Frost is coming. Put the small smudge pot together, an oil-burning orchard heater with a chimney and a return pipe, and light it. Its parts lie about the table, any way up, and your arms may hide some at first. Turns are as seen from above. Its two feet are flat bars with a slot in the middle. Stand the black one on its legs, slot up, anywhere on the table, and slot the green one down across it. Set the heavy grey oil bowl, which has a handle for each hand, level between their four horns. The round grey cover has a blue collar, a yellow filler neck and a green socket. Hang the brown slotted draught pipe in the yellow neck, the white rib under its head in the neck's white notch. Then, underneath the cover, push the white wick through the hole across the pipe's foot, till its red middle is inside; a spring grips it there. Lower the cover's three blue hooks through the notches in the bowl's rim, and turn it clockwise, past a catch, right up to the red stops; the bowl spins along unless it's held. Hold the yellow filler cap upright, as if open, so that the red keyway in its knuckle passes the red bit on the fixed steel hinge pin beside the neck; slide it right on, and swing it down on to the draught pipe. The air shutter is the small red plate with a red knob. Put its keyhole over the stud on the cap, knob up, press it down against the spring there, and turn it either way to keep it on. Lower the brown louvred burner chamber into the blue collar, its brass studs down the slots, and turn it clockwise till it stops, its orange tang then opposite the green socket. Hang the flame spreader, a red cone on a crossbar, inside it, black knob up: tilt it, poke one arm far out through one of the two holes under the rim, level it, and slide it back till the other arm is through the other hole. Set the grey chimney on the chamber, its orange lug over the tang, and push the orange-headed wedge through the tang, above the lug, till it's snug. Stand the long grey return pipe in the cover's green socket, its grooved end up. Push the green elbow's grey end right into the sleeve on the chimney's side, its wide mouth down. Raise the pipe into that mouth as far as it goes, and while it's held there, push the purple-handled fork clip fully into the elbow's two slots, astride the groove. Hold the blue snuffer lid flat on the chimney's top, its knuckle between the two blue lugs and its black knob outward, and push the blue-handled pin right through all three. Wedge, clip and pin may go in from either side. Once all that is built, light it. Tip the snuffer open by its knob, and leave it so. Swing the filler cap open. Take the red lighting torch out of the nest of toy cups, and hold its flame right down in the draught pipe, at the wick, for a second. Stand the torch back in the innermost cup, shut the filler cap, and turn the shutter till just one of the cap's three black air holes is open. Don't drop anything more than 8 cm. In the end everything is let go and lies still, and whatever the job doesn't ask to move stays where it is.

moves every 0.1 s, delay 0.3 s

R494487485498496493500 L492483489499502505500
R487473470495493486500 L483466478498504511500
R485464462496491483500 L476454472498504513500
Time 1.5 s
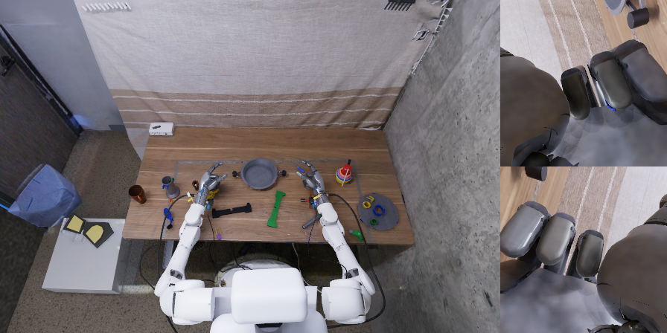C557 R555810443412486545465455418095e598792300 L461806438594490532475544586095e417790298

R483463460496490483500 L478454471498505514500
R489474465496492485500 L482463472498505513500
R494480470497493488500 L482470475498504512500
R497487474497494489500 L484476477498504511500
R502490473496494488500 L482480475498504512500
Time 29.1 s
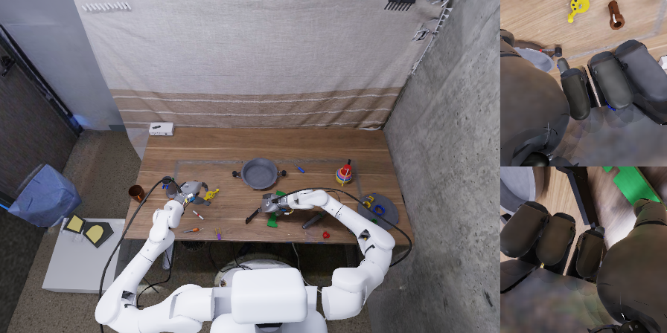C557 R518835398513595527593498463047e611761332 L442796399527596503472505596058e385758276

R508500502499497501500
R507500502499496501500
R508500502498496501500
R505499502
R500498502
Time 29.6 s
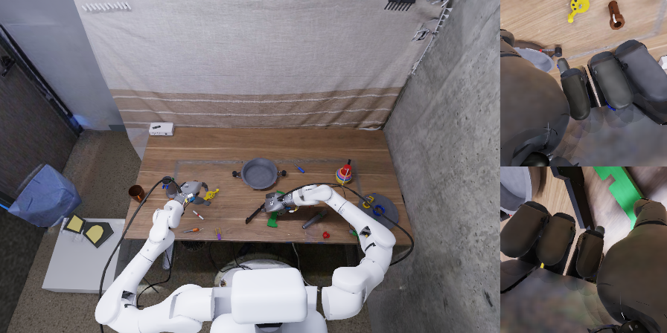C557 R522836398509597525595499469047e611759333 L442796399527596503472505596058e385758276

R498499500
R497499500
R498499500
R498499500
hold
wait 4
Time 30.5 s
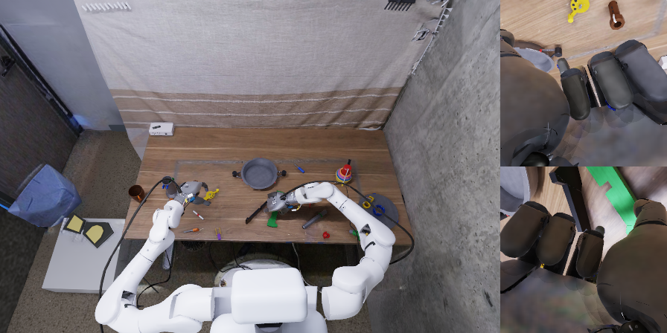C557 R524836399508597523596499472047e610759334 L442796399527596503472505596058e385758276

R500510503
R501520506
R502523504499501500494
R502522503499501500494
R501517503
R501514502
R501507501500501500460
R501503500500501500460
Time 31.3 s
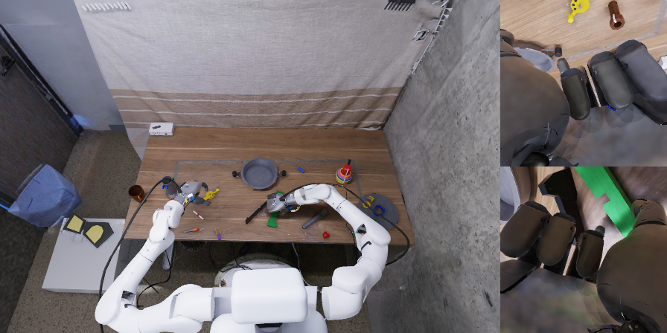C557 R524844401508597524596499472044e607761335 L442796399527596503472505596058e385758276

R501501500500500500478
R501502500500500500478
R501502499500501500478
R501493499
R502485499
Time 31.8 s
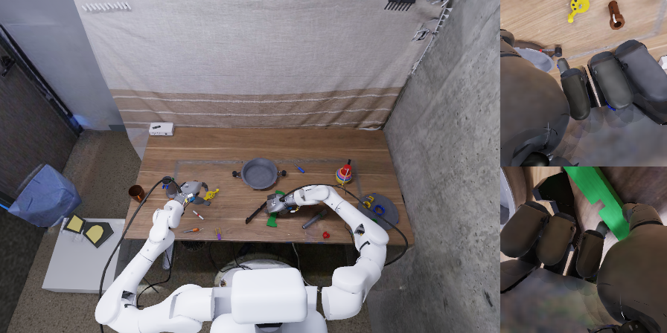C557 R524846402507597524596500472025e607762335 L442796399527596503472505596058e385758276

R500478501
R499474504
R499475504
R500476504
R500484503
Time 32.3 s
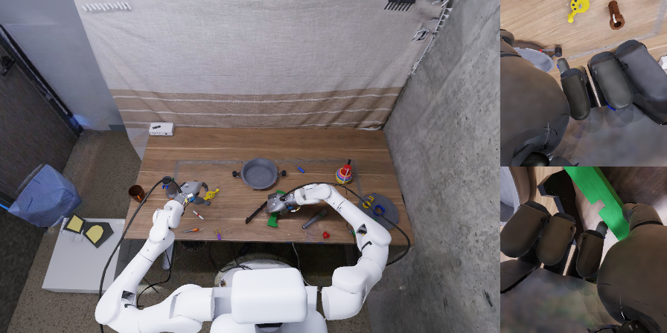C557 R525842401508597523596499471025e608760335 L442796399527596503472505596058e385758276

R500492503
R500497502
R499497502
R499497502
R500497501
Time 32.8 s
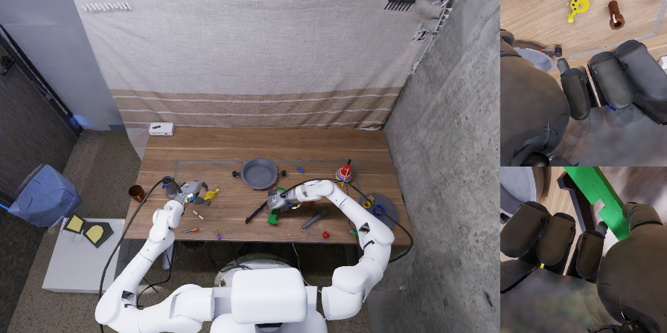C557 R525835401508597524596499471025e610758335 L442796399527596503472505596058e385758276

R500498501
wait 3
R498496502494506501490
R496492504488512503490
R495491506487514502490
R497493506487514501490
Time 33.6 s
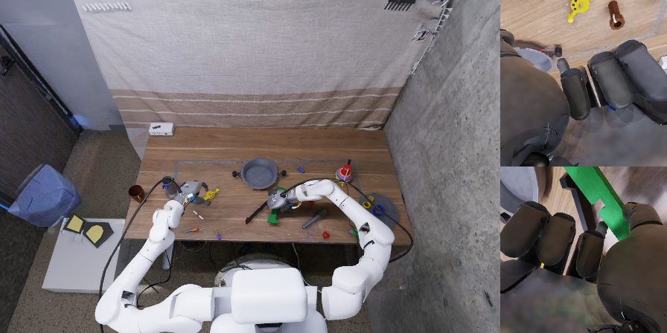C557 R524834401508597522595499469025e609758336 L442796399527596503472505596058e385758276

R496493505487514502490
R496493506486514502490
R497493505486514502490
R496493505487514502490
R496494505487514502490 Le502506499
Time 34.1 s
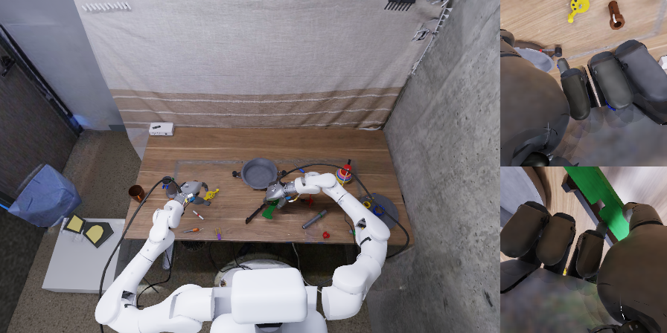C557 R522828403505600496585493448025e606757339 L442796399527596503472505596058e385758276

R495493504486514502490 Le502506499
R495492504486514502490
R495492504486514502490
R495492504487514502490
R495492505487514502490
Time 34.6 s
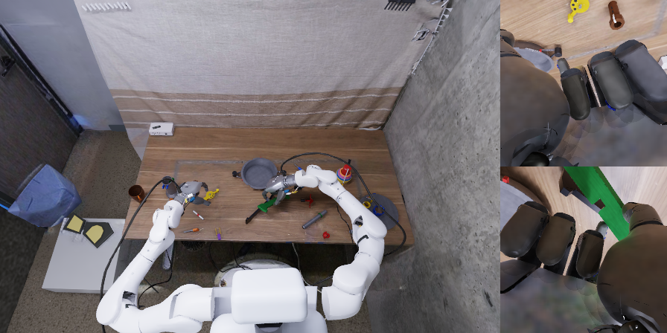C557 R519823406497595470569481431025e604756341 L442796399527596503472505596058e386759276

R494491504486514502490
R493492503486514502490
R494491504487514503490
R493491503487513503490
R493492503486513502490
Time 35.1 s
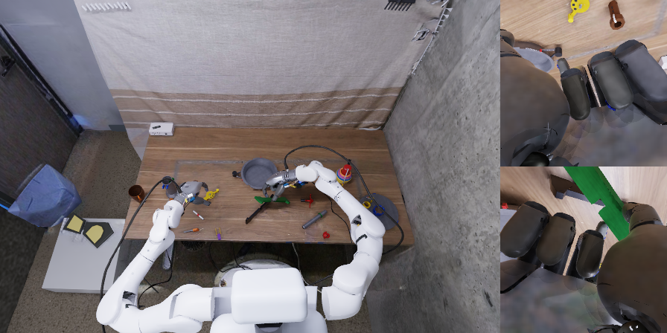C557 R517819408483585450551464422025e602756342 L442796399527596503472505596058e386759276

R493491503486514502490
R493490503487514503490
R494489503487514503490
R494491503486514503490
R494491503486513503490
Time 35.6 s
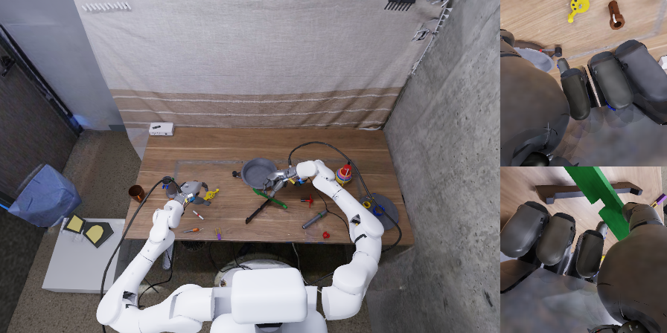C557 R514814411465569437532446422025e601756342 L442796399527596503472505596058e386759276

R495495501492507501490
R496495501493507501490
R495493501492508502490
R495493502492508502490
R494494501492508502490
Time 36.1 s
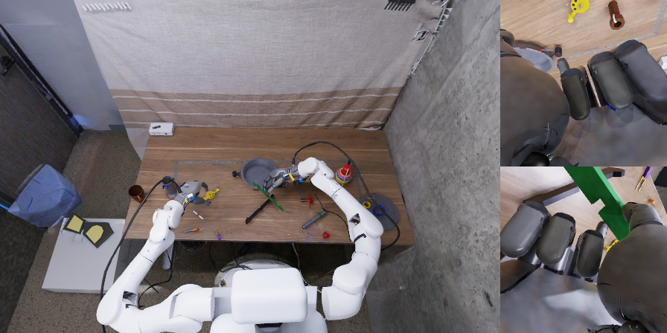C557 R512810412448554433518431430025e601756343 L442796399527596503472505596058e386759276

R494494501491509502490
R495494501491509501490
R496496501494505501490
R497498500
R498499500
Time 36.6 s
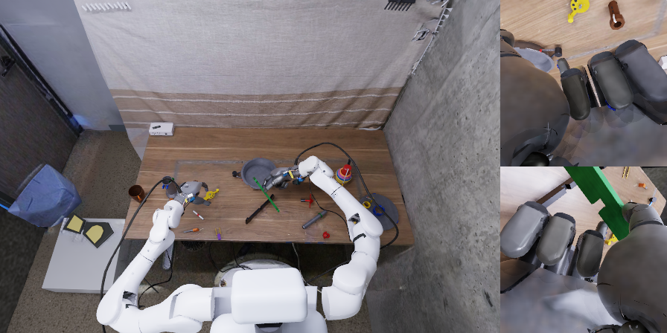C557 R511807414436542435509421439025e600756343 L442796399527596503472505596058e386759276

hold
R498499499
R498499498
hold
hold
hold
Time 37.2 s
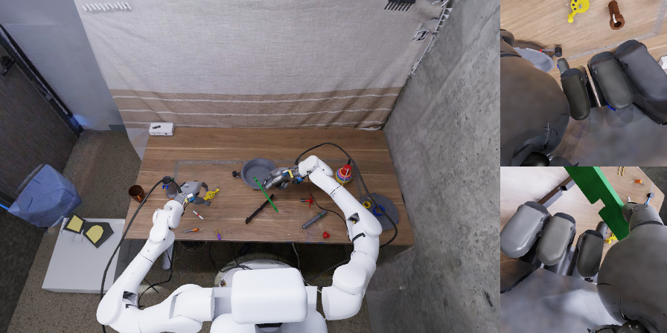C557 R510806414434539436508419442025e600756344 L442796399527596503472505596058e386759276

hold
R498497501494506501490
R496493503489512502490
R497494503493508501490 L511502499504505506492
R499497502 L523503498508509512492
L531504496509511515490
L530505496509511515493
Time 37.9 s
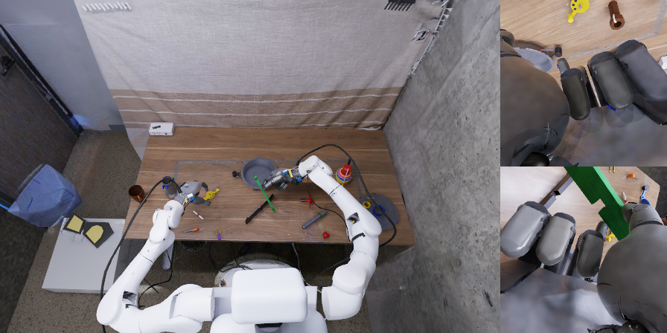C557 R509805414428533439504414449025e599756344 L443796399526597504473504596057e386759276

L530505496509511514494e502503514
L530505495508511514500e505511514
L533505495508511513495
L532503497509511513500
L531504496508510513495
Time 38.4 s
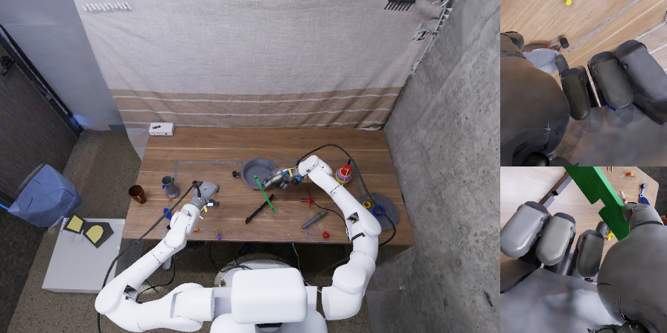C557 R509804415427532439504414450025e599756344 L456798398500598518492483598042e385756282

L531505496508511513500e512521514
L533505496508511513500e514523513
L531505496508510513500
L532505496508511513500
L532505496508511514500
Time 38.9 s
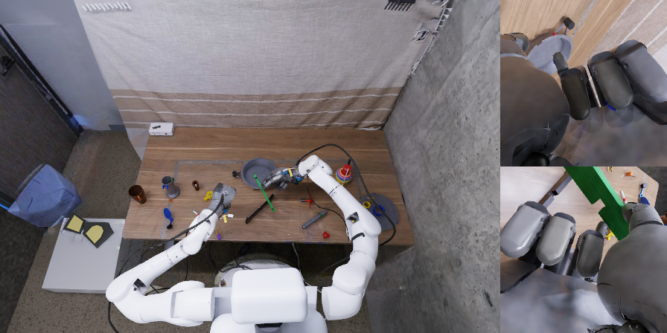C557 R509804415427532440504414450025e599756344 L470799398480591535517468593033e388763290

L530505496508511514500
L530505497508511513500
L529506497509510514500
L529506497509510514500
L530506496508511513500
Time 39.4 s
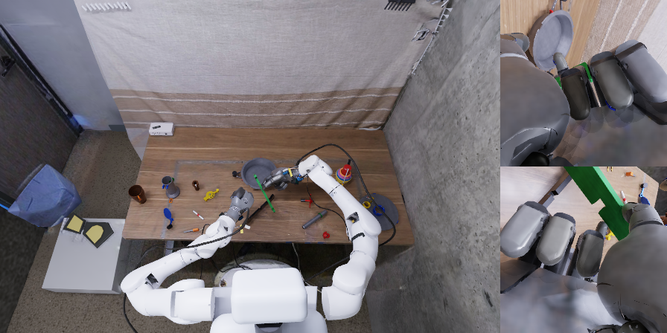C557 R509804415427532440504414450025e599756344 L485801396466577554543462582033e395772297

L529505497508510514500
L529505497508510514500
L530505497508511514500
L527505498508510513500
L523504498507508511500
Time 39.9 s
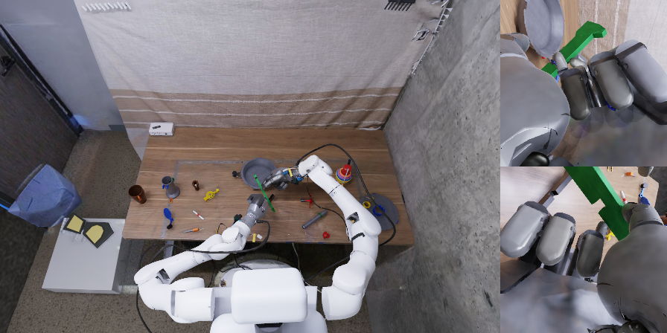C557 R509804415427532440504414450025e599756344 L499802395459557572566464566033e403778303

L519504498505506508500
L511503499502504504500
L508503499502503504500
L508502500503503505500
L509503499502503505500
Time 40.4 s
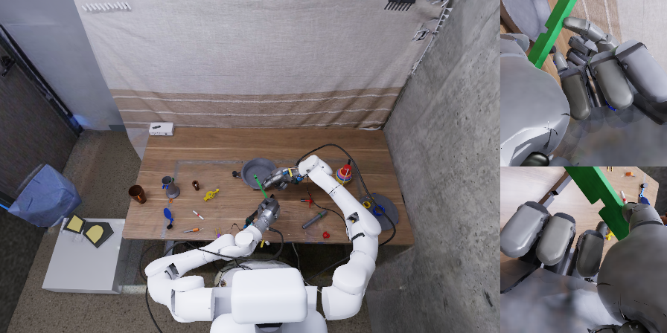C557 R509804415427532440504414450025e599756344 L511804395461540583581472552033e410781309

L508502500502503504500
L507501500503503504500
L507502500503503504500
L507503499502503503500
L504502500
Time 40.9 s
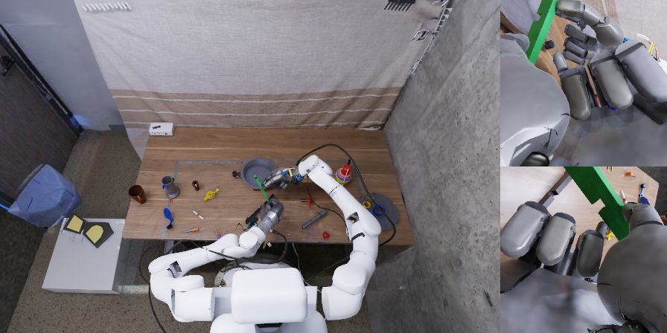C557 R509804415427532440504414450025e599756344 L514804394462533587585476546033e412782311

L502501500
hold
hold
hold
hold
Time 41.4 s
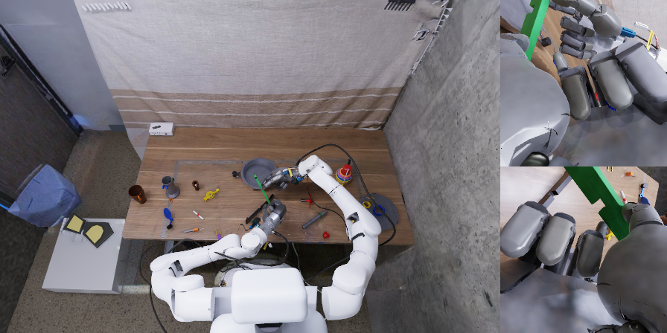C557 R509804415427532440504414450025e599756344 L517805394464529589588478543033e413782313

L496505509500500501500
L494508516500500502500
L492507516
L493504514500499501493
L495504512500500501493
L496503511
L495502509
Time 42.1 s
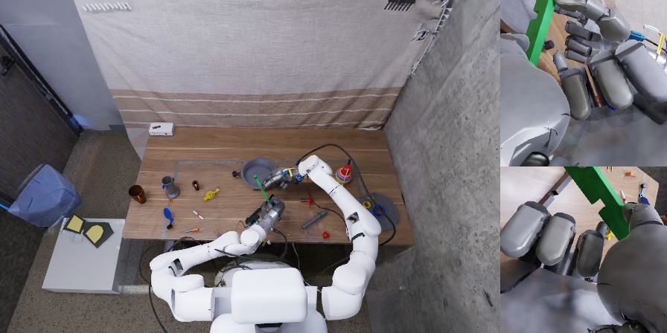C557 R509804415427532440504414450025e599756344 L515807399464529589588479543030e413781314

L496501507
L496501507
L497502507
L496502508
L496501506
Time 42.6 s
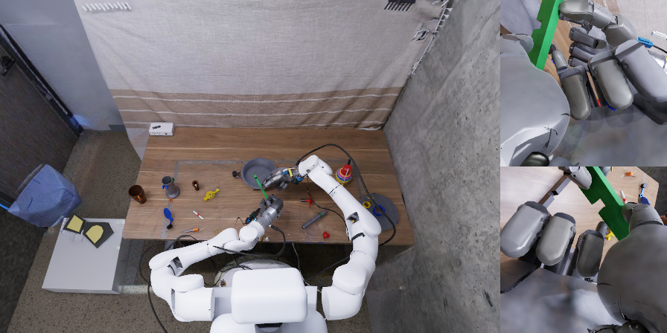C557 R509804415427532440504414450025e599756344 L514809403464528589588480542025e412780315

L497500504500499501476
L499500502500499501476
hold
hold
hold
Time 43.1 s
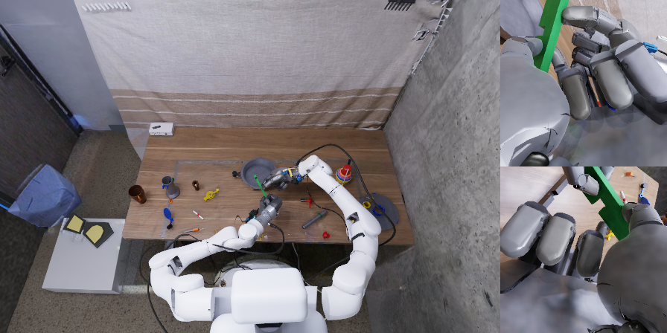C557 R509804415427532440504414450025e599756344 L513810405463528589588481543007e412780315

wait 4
R500500499500500500526
R500500499500500500526
R500500499500500500520
R501501501500501500505
hold
hold
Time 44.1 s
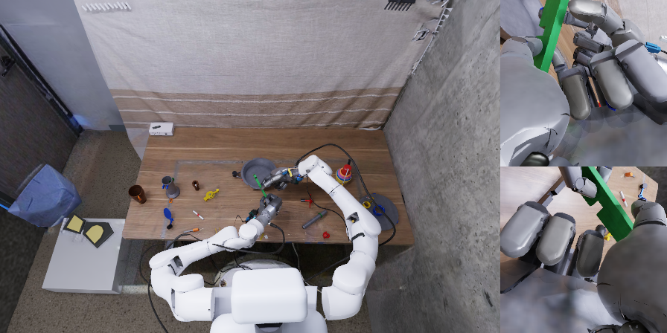C557 R508804415427532439504414449044e599756344 L512810405463528588588481543007e412780315

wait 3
R511496508
R522491517
R517480520502502506505 L498508498493497498496
R505471516504503512505 L497516496487493496496
R493469507506503515506 L495518498485490496496
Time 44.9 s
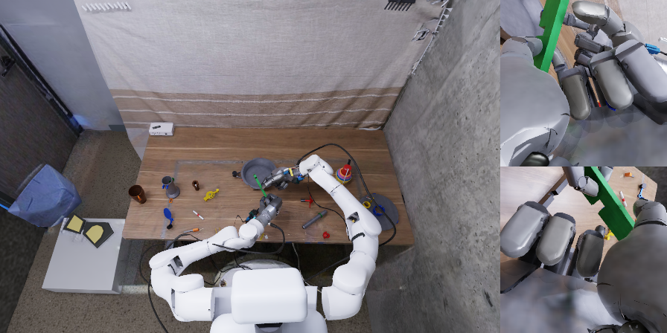C557 R511803416427532439505414450046e599756344 L512810405463528589588481543007e413780315

R487470502507504517505 L495520498484490496496
R490482499504502511500 L497512500491495498496
R495483499505503510500 L496511501491494498496
R495474501507506514500 L495518497486492497496
R507473500509509515506 L495521498485491497496
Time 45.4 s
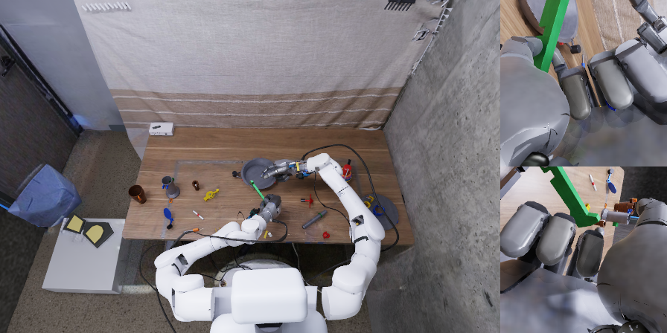C557 R510789421419519445520420443053e603758340 L511817403456549575581487557007e417782317

R519476500510511514506 L494521499485490497496
R530482500509512509500 L495523499488493498496
R533487498508511506500 L497523500493495498496
R530490498508509504500 L497522499495497499496
R530494496507509501500 L498514498497499500496
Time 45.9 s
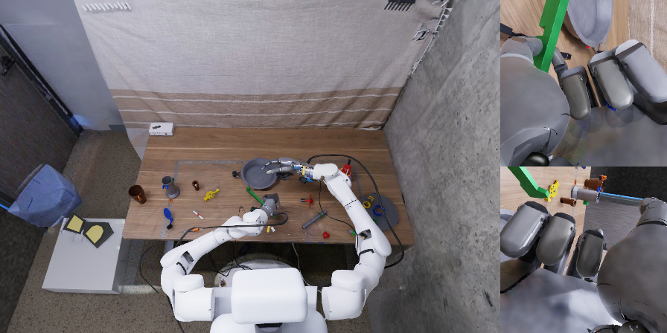C557 R514777422409505459528434430058e609766329 L510826402450567555572497569007e422783319

R533497495507510499500 L499506499
R536498494507510499500 L500503499
R523499495504506499500 L500503498
R523502493504506496500 L500503498
R529501491506508494500 L500503498
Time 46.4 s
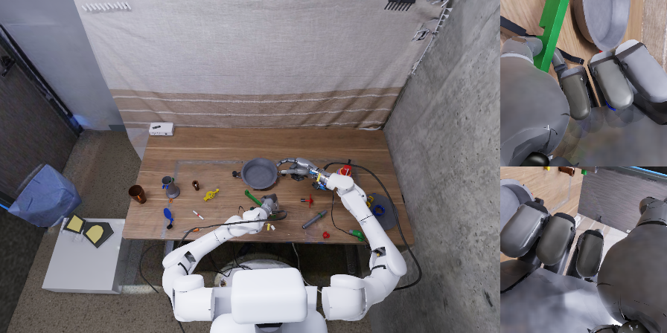C557 R530773421403506477516445418058e619768313 L509832402449571549570500572007e424784318

R534503490507509493500 L500502499
R532506488507508490500
R532509486506507488500
R524506488505505490500
R521508487505504488500
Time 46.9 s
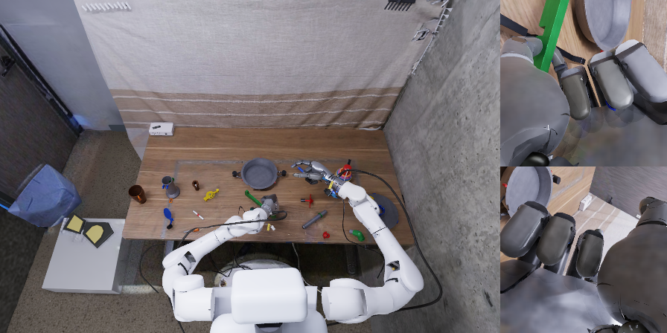C557 R546775418402516492499453411058e627763300 L509832402449571549570500572007e424785318

R523511485505504484500e505491473
R522513484505503481500e502496474
R520511485505503482500
R516510486505501482500
R513512486504500481500
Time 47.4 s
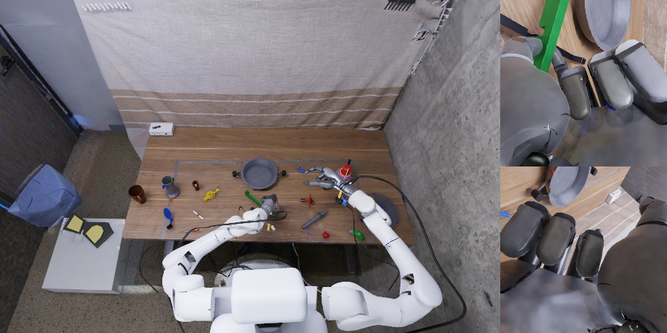C557 R559780412409541503481465408058e633754287 L509832402449571549570500572007e424785318

R510514488503498481500e500497489
R508515489503497481500e500500493
R507515492502498483500
R505514493501498486500
R503512494501498489500
